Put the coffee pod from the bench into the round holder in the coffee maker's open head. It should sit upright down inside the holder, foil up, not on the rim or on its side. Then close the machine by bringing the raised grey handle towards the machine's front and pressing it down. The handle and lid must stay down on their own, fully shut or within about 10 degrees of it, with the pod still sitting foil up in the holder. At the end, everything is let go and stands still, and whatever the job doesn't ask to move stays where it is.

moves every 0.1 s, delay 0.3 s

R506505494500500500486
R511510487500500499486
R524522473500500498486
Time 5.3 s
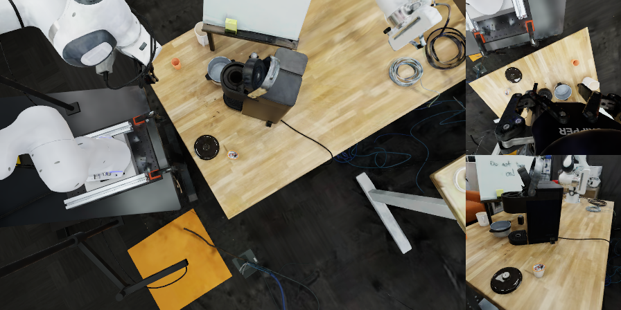C586 R431695335502600502487498599088e344592258

R537531461
R548541448500500497500
R553547442
R555550439500500497500
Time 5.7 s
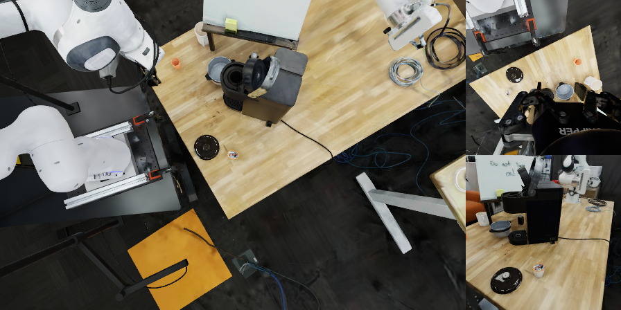C586 R435700330503600502488498599074e346591259

R555551440499500497500
R555551441499500497500
R555551442499500497500
R555551442
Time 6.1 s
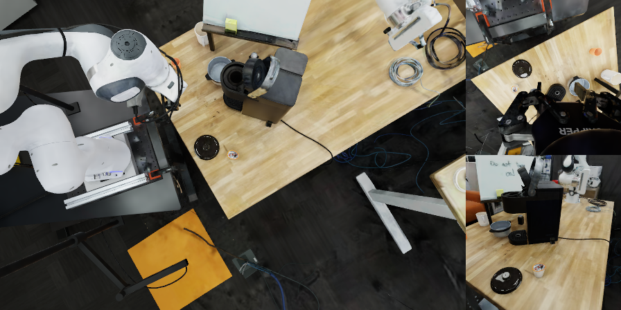C586 R451713312506600503489498599074e356589263

R556552442499499497500
R558551442499499497500
R560551443499499497500
R560553444499499497500
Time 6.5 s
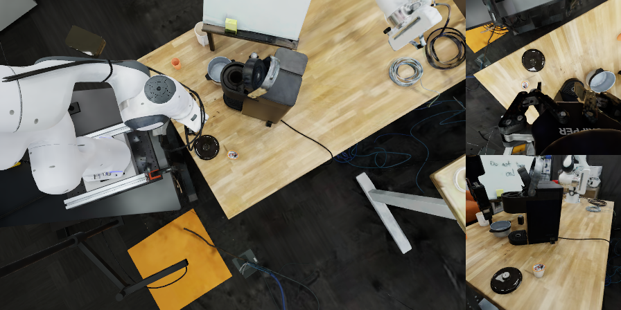C586 R466728293509600502490499600074e375588267

R561555444499499497500
R552560456
R544564468500500497500
R532556484
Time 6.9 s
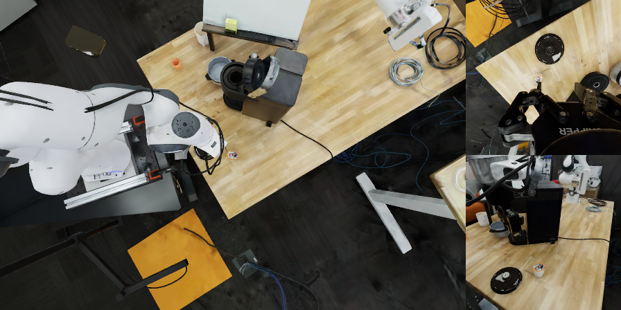C586 R481742276513599502490499600074e399593267

R522546495
R515527502
R511511504
R508500503
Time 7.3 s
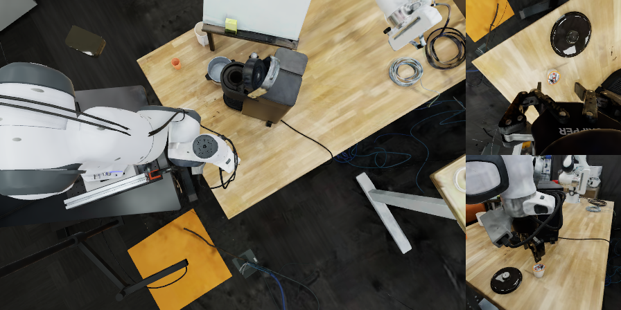C586 R491760267514599501491500600074e418602265

R506495503
R505495502
R504495502
R503495502
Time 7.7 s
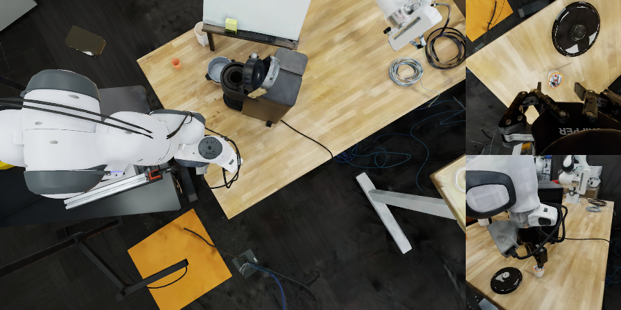C586 R492763267514599501491500600074e424606265

R501496501
R500497500
R499497499
R499497499
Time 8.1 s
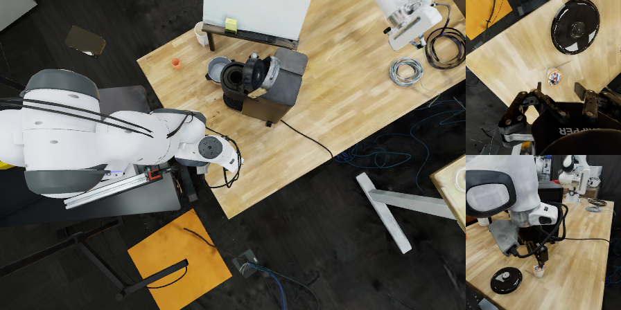C586 R493763268515599502490500600074e424606265

R499498499
R498498500
R498499501
R497500501
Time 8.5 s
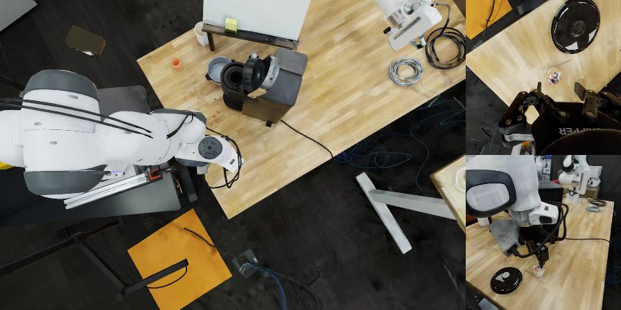C586 R494762268515599502490500600074e423606265

R497500500
R497500500
R497500500
R498500500
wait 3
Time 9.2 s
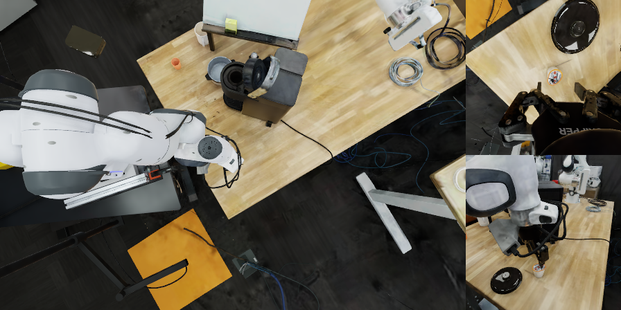C586 R494762268515599502490500600074e423606265

hold
R502514501
R505528501
R507541502
R512553502
R516555502
R518553502
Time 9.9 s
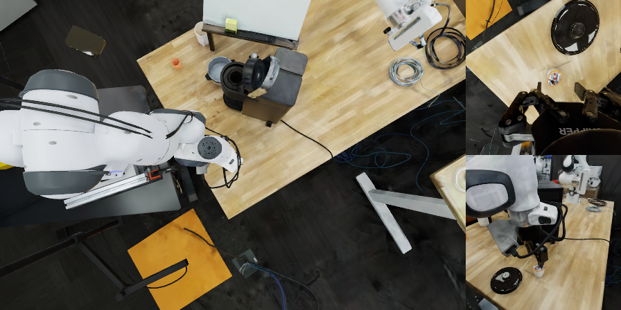C586 R492764268514599502490499600074e425608265

R517541502
R515528502
R513517502
R511511502
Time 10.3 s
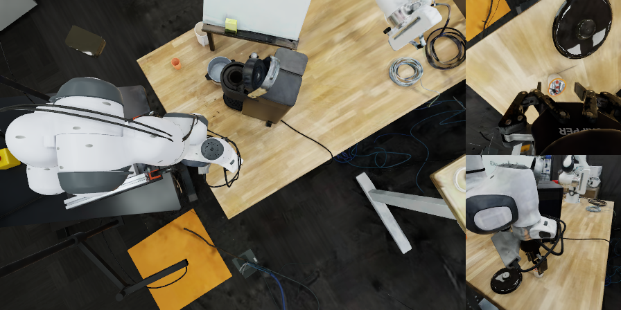C586 R493776268514599502491499600074e432615265

R509509502
R507509502
R504509502
R502507501
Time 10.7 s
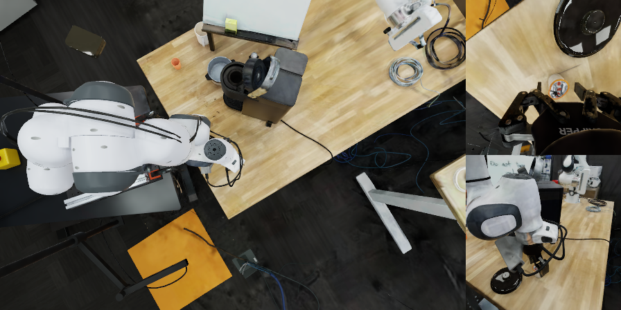C586 R495778268514599502491499600074e435618265

R501504500500500500460
R500500499500500500460
R500498499500500500460
R500497499500500500460
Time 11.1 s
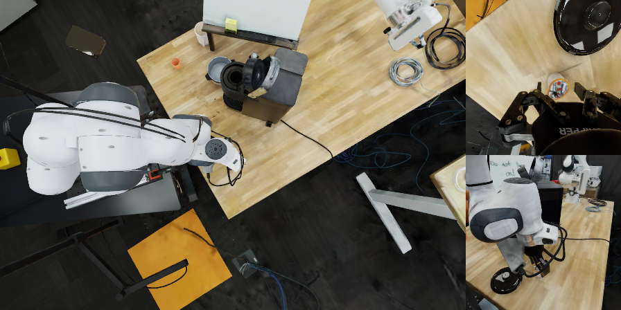C586 R496781269515599502490499600073e437620265

R499497499500500500460
R499497499500500500460
R499497499500500500460
R499497499
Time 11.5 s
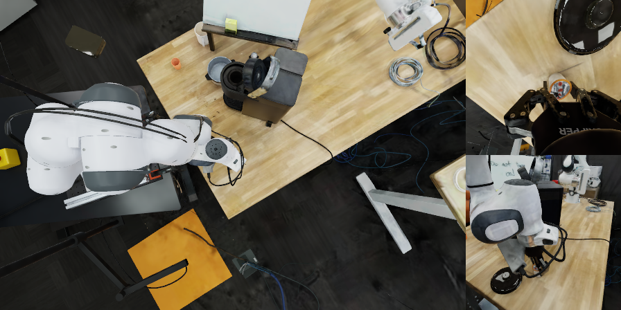C586 R497781269515599502490499600051e437621265

R499497499
R499497499
R499497499
R499497499
R498497499
R498498499
R497499499
R496499499
R496500499
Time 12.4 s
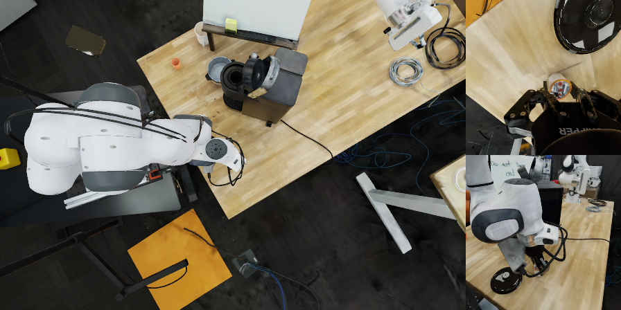C586 R497781269516599502490499600051e437621265

R497500500
hold
hold
hold
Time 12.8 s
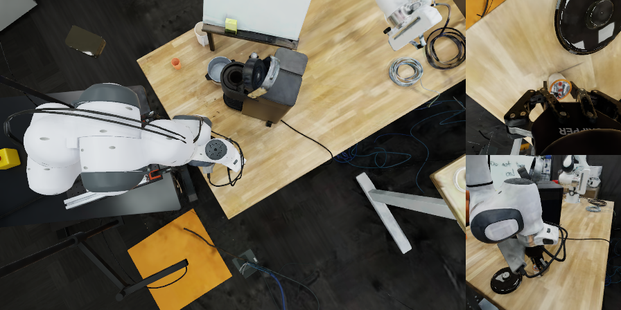C586 R497781268515599502490499600051e437620265

hold
R501488501500502499490
R501476501500503499490
R500454501499505498490
R498436502499506498490
R492420508499508497490
R488411515499509497490
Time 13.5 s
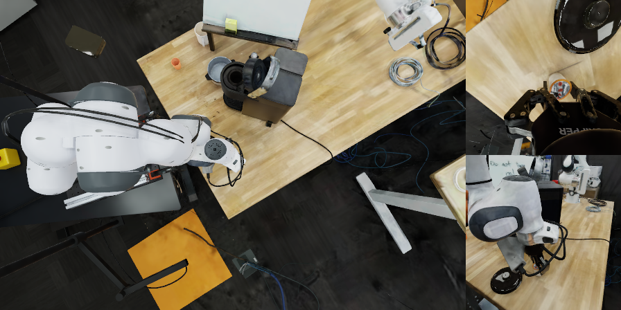C586 R497778268517599502492499600051e434618265

R481411524499510497490
R477416532500510497490
R475428538500509497490
R476439539501508497490
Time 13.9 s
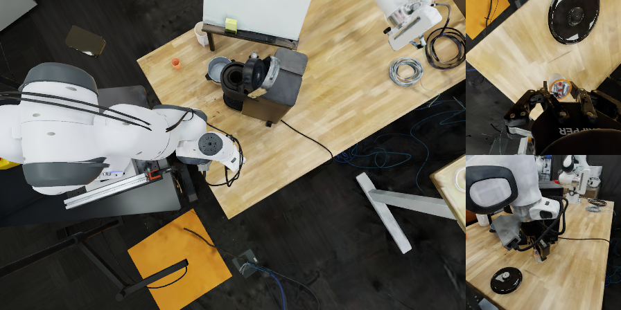C586 R497753270521598499500501600051e417602268

R475445541501507497490
R476446544501507497490
R475442549501508496490
R474437553500508495490
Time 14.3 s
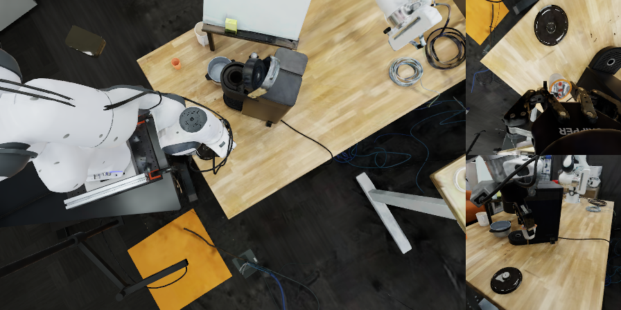C586 R490733282524597496508502600051e395591269

R477436560500509495490
R479436565500509495490
R491443570500509495490
R503450574499509494490
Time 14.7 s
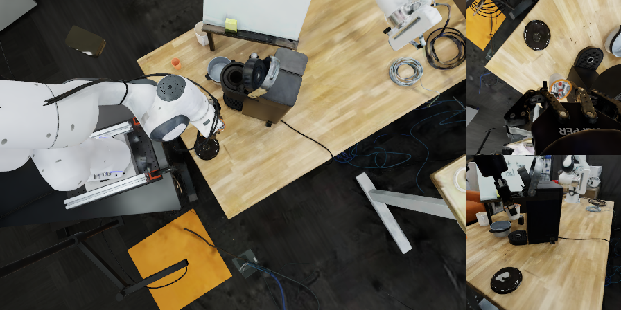C586 R481717296527596494517502599051e379588262

R521463578499509495490
R533475582499509496490
R542489579499508497490
R548501576499508499490
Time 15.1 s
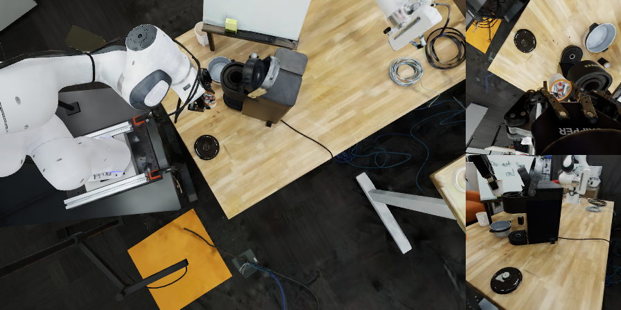C586 R477701315533594491526500597051e371587261

R544509563499506500490
R538511551498504500490
R527509536
R518505525
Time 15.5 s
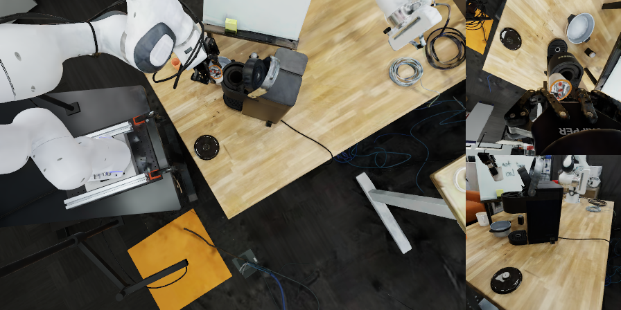C586 R485696334536593489534499594051e378588269

R511501518
R507499515
R506500514
R505500514
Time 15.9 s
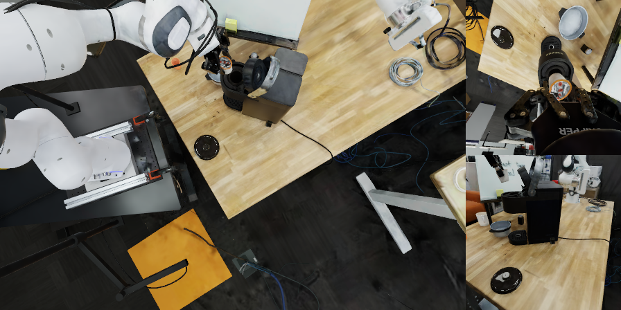C586 R490699339535593487535500594051e386589276

R505502513
R505503510
R504504506
R503503502
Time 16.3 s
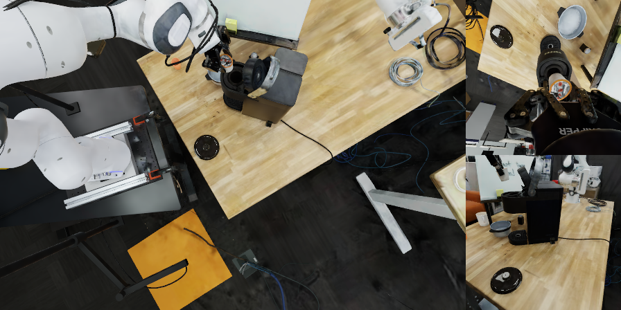C586 R491698341536592487535500594051e387590277

hold
R499499498
R498498498
R498498497
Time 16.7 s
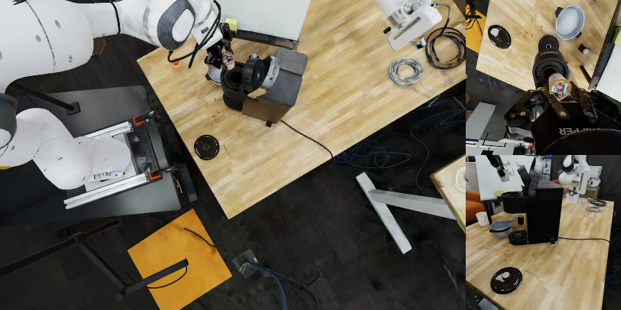C586 R492699343535593486535501594051e389590278

R498498497
R498498497
R498498497
R498498498
R498498498
R498498497
R498499498
R498500498
R498501498
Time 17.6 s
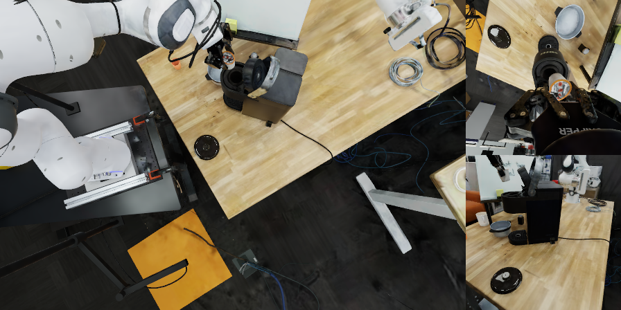C586 R492699343535593486535500594051e389590278

R498501499
hold
hold
hold
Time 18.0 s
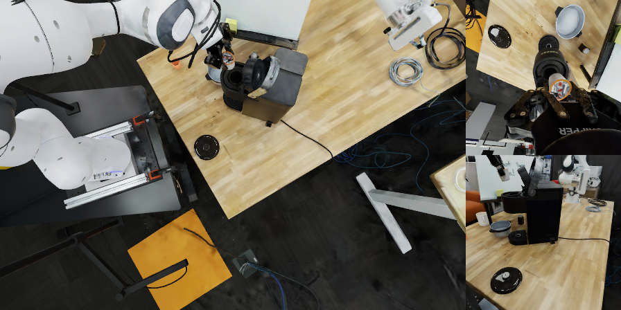C586 R492698343535593486535501594051e388590278

hold
R508508495501496502490
R515515488502492503490
R518520488502492504490
R518523490502493503490
R514524497501495502490
R510525503501496502490
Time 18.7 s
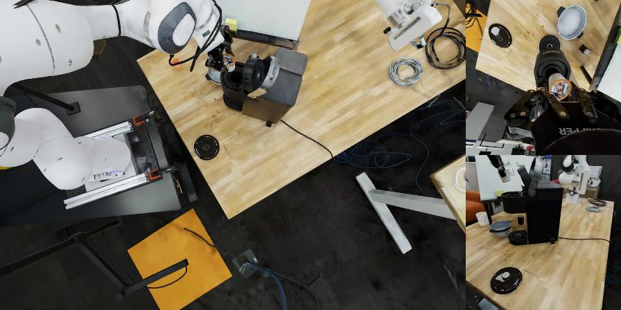C586 R493700340534593488532500595051e389590278

R508526506501497502490
R509525506501497501490
R510528504
R511530503
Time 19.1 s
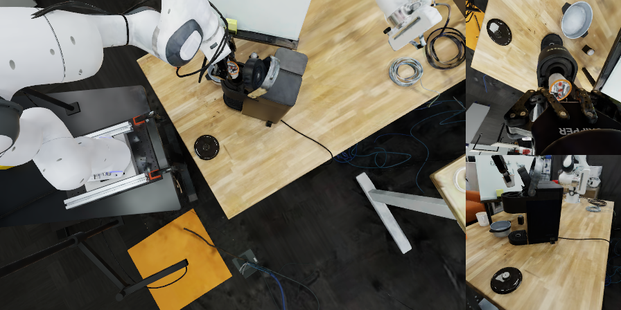C586 R495705337533594489530500595051e391591278

R511531502
R512530502
R512523502
R509520502
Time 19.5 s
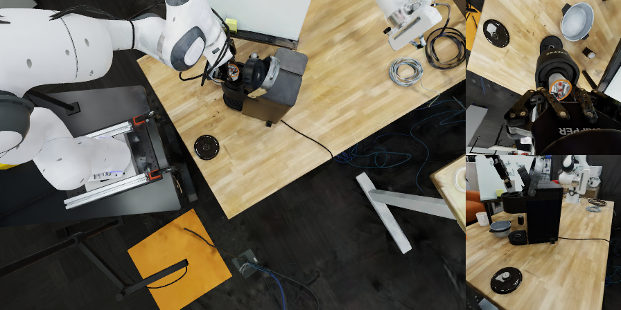C586 R496712338532594491529499596051e394592280

R509520502
R509520502
R509520502499499500515
R508520502499499500515
R508520502499499500515
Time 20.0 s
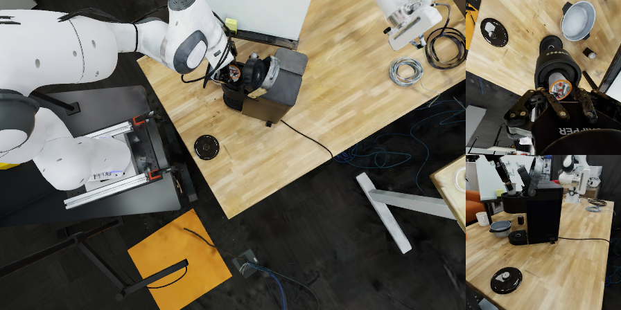C586 R496712337533594491529499596051e395593281

R508519502499499500511
R507511502
R506500503
R504491503
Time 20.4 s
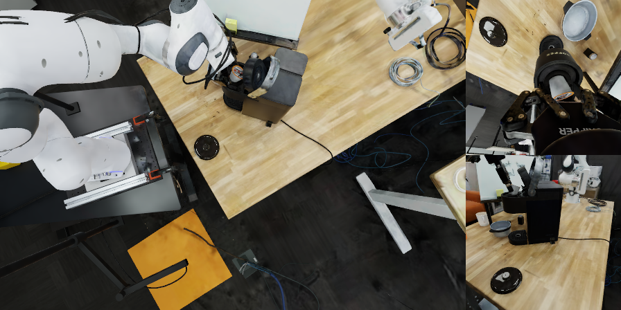C586 R497718337532594491527500596066e397594282

R502488502
R498491499
R495494497
R493496497
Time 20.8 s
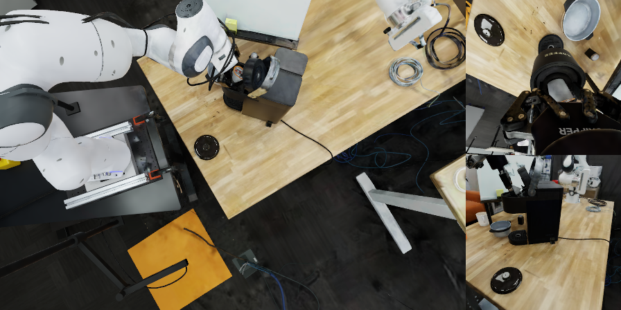C586 R500719339533594492527499596066e400595284

R490486498
R487477501
R482460503
R478447505
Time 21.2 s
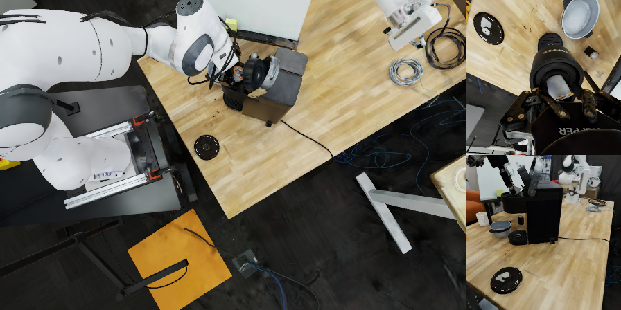C586 R500717338533594491528500596066e399594283

R479438504
R482434503
R489443502502498503500
R494454502502498503500
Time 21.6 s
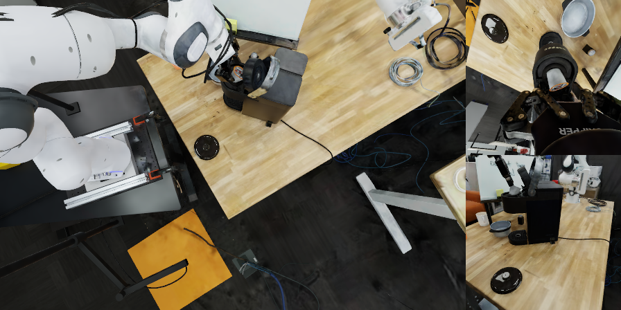C586 R497704339535593489529501596066e392591279

R497476504501498503500
R498493506501497503500
R498503508501497504500
R497506508501497504500
